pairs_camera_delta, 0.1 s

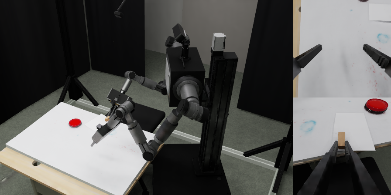R -242 124 2057, -47 88 -9, -77 -36 53, 14. L -263 233 1739, -45 51 73, 57 -46 68, 91. Base. Head 0 45. Camera 1286, 0 -83 -56

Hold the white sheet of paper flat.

R: position x=+0 y=-5 z=-1 rotation rx=+0.6 ry=+0.4 rz=-0.6 grip=-4 | L: position x=+0 y=+0 z=+0 grip=+1 | base forward=+0 left=+0 turn_left=+0.0 | head pan=+0.0 tilt=-0.1
